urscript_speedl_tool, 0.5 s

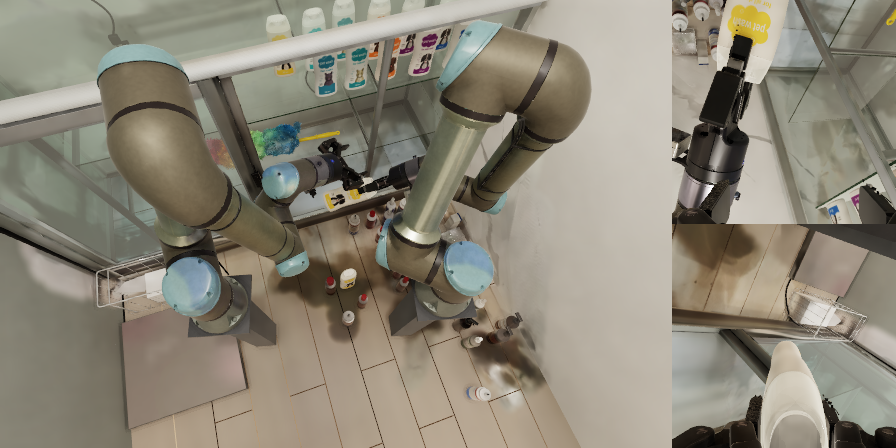R 97 1011 589, -79 61 2, -51 -63 -58, 40. L 59 814 569, 60 55 58, -53 -26 80, 87. Camera 1642, 0 91 41, 100 0 0

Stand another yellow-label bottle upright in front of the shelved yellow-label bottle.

speedl(in_tool([0.000, 0.000, 0.000, 0.00, 0.00, 0.00]), a=5) # right
rq_move(255) # right
speedl(in_tool([0.240, -0.069, 0.111, -0.05, 0.42, 0.40]), a=5) # left
rq_move(0) # left
